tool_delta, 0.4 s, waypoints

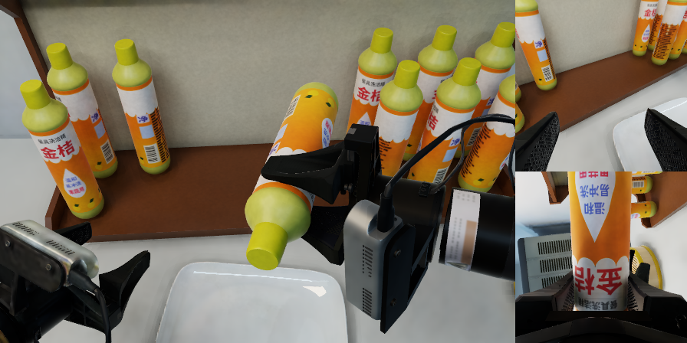R 17 281 241, -89 18 42, 13 98 -15, 46. L -166 393 261, 45 32 83, 88 0 -48, 76. Camera 550, -1 72 69, 100 1 0

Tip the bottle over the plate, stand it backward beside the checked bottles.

R499500501499502392455 L503497500501502499501
